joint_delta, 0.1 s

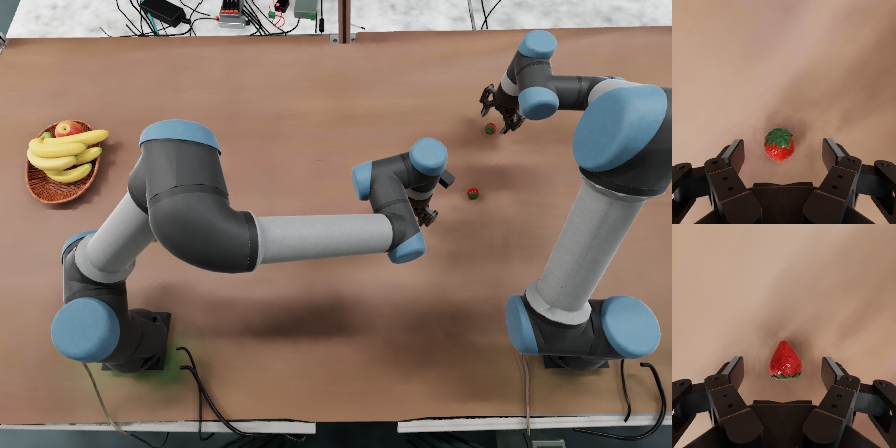R joints -183 -59 102 -133 -90 49, 615 -430 43, 0 0 -100, -80 -60 0, 70. L joints -255 -44 74 -120 -90 -27, 325 -159 45, 0 -1 -100, -74 -67 1, 70. Camera -103 19 1033, 37 2 -93, 0 -100 -2

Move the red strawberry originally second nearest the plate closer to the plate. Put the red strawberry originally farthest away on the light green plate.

R503508514479500478480 L502510503492501502480
